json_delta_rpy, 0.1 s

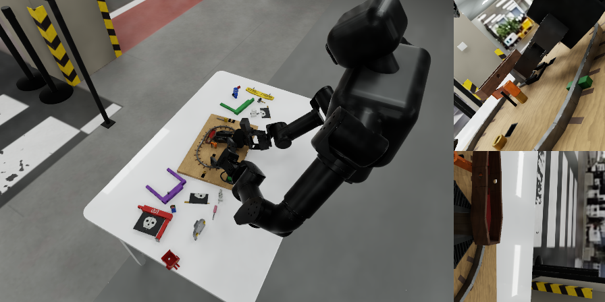R 567 -50 40, 96 15 -25, 16 -99 -1, 22. L 501 48 97, 77 -54 -34, 20 71 -68, 99. Camera 49 745 1082, 31 -55 -78, -87 -50 0

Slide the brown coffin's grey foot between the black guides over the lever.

{"right": {"rotation": {"roll": 0.1, "pitch": 0.0, "yaw": -0.1}, "grip": 0.00}, "left": {"grip": 1.00}}
